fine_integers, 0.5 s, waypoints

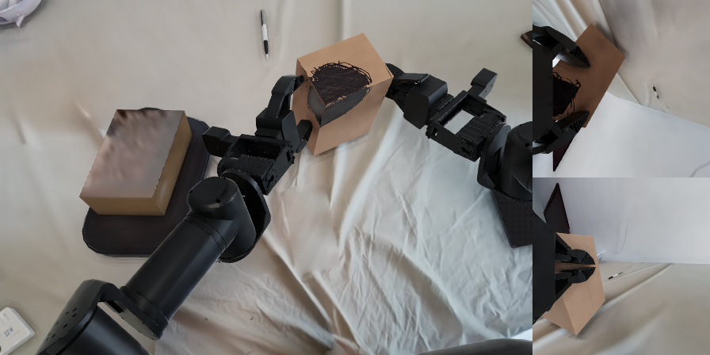R 617 -288 158, 85 47 -25, -25 -5 -97, 5. L 600 -143 151, 69 -65 -32, 49 10 86, 92. Camera 151 45 904, 37 -9 -92, -23 -97 0
61713,-28763,15757,-15772,10185,-6926,456,59988,-14274,15083,15487,11028,2662,9171

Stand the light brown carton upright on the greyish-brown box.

61311,-27020,16957,-15745,10013,-6705,469,59506,-14569,16883,15454,10824,2535,8952
